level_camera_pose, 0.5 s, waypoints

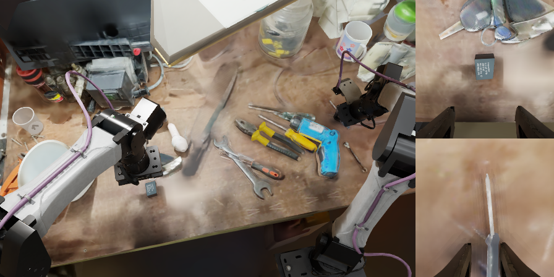R 413 843 498, -15 93 34, 92 0 40, 23. L -156 737 264, 1 100 1, 98 -1 22, 49. Camera 857, 0 90 45, 100 0 0
R603711375485593534592500540023 L461684316501600501598499522049

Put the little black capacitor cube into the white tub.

R603694375486593534592500540024
